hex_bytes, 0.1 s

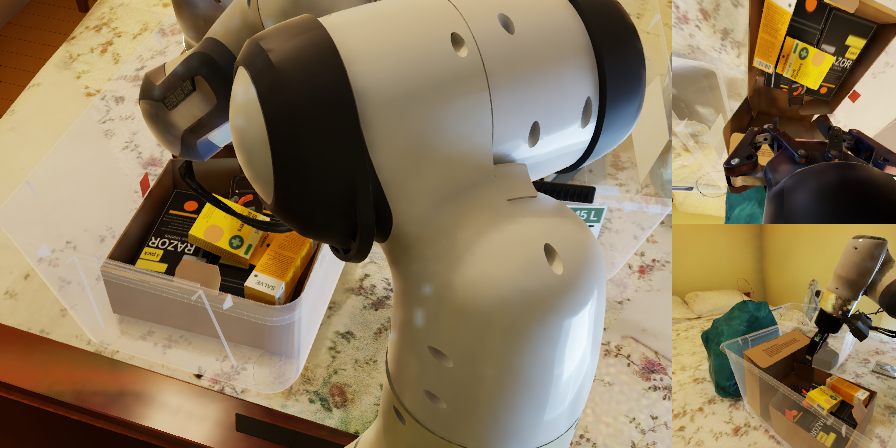R -121 695 774, 1 95 33, -100 0 3, 73. Camera 936, 0 75 66, 100 0 0

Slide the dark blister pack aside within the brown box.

7FA7FF89B8008008002C6
